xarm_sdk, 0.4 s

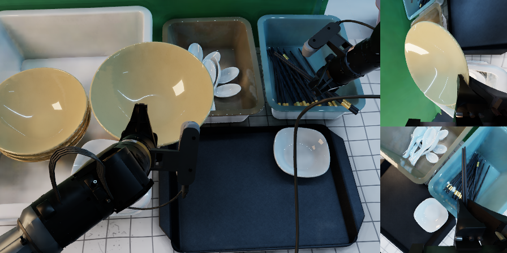R 485 -280 139, 30 26 -92, 64 -77 -1, 11. L 302 82 235, 59 -4 -80, -79 15 -59, 6. Camera 13 20 790, 50 -3 -87, -5 -100 0
right.set_servo_cartesian([484.8, -280.1, 139.2, -179.7, -23.6, 39.8])
right.set_gripper_position(97)
left.set_servo_cartesian([301.8, 82.2, 235.3, -143.6, 2.9, -98.3])
left.set_gripper_position(55)

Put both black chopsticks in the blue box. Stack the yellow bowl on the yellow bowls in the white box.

right.set_servo_cartesian([564.2, -296.0, 134.4, -180.4, -27.8, 14.1])
right.set_gripper_position(0)
left.set_servo_cartesian([343.8, 198.6, 237.7, -144.2, 0.5, -78.6])
left.set_gripper_position(0)
